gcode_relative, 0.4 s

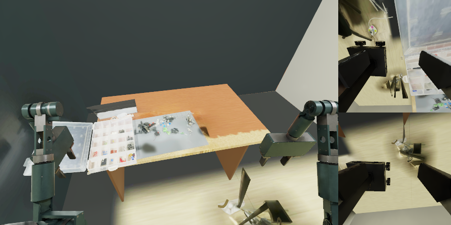R 472 -423 139, -1 -1 -100, 3 -100 1, 80. L 462 420 125, -5 0 -100, 100 1 -5, 80. Base. Camera 109 1 725, 75 0 -66, 0 -100 0

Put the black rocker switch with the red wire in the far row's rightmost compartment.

M100 (base) 19.5 -3.6 -2.2
